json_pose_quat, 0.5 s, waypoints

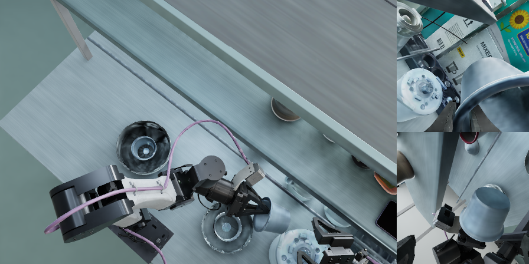R 211 -151 497, 43 64 -64, -65 -27 -71, 90. L 222 -44 394, 31 -92 -23, -49 -36 79, 11. Camera 44 13 1305, 24 20 -95, 64 -77 0
{"right": {"position": [0.211, -0.151, 0.497], "rotation": [0.423, -0.797, 0.430, -0.039], "gripper": 0.090}, "left": {"position": [0.222, -0.044, 0.394], "rotation": [0.552, 0.776, -0.115, 0.283], "gripper": 0.011}}

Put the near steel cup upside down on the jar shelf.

{"right": {"position": [0.208, -0.145, 0.497], "rotation": [0.456, -0.769, 0.446, -0.024]}, "left": {"position": [0.242, -0.061, 0.432], "rotation": [0.588, 0.733, -0.110, 0.325], "gripper": 0.000}}
